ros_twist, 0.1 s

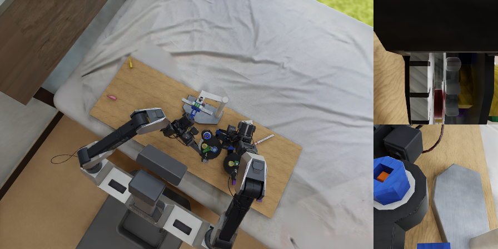R 415 -125 140, 17 62 -76, 93 16 34, 22. L 290 -84 95, -26 -94 -24, -30 -16 94, 47. Camera 148 -81 1229, 20 11 -97, 49 -87 0

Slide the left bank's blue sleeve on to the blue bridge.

right_twist: {linear: {x: 0.000, y: 0.000, z: 0.000}, angular: {x: 0.00, y: 0.00, z: 0.00}}
right_gripper: {position: 0.000}
left_twist: {linear: {x: -0.008, y: -0.028, z: -0.009}, angular: {x: 0.00, y: 0.00, z: 0.00}}
left_gripper: {position: 0.048}
